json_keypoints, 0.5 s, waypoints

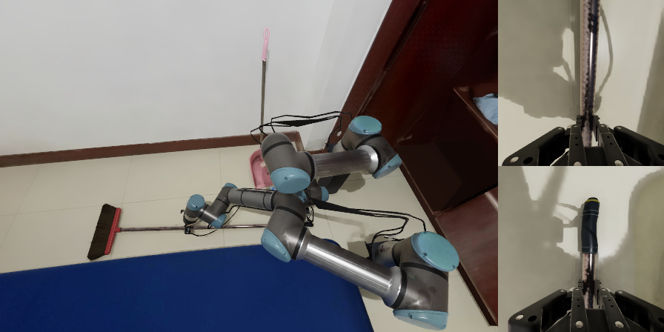R 295 -49 25, 3 9 -100, 8 99 9, 21. L 857 -103 32, 36 5 -93, 9 99 9, 21. Camera 564 330 1266, -7 -54 -84, -99 13 0
{"right": {"points": [291.5, -59.0, 144.3, 293.1, -69.2, 22.9, 296.6, -28.2, 26.6]}, "left": {"points": [813.6, -108.5, 144.3, 858.4, -82.1, 34.1, 854.6, -123.2, 30.6]}}

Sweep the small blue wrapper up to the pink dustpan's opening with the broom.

{"right": {"points": [290.4, -59.3, 143.7, 290.6, -88.6, 20.7, 297.2, -9.3, 27.8]}, "left": {"points": [813.6, -108.2, 143.7, 859.0, -61.8, 35.1, 852.3, -141.1, 27.8]}}
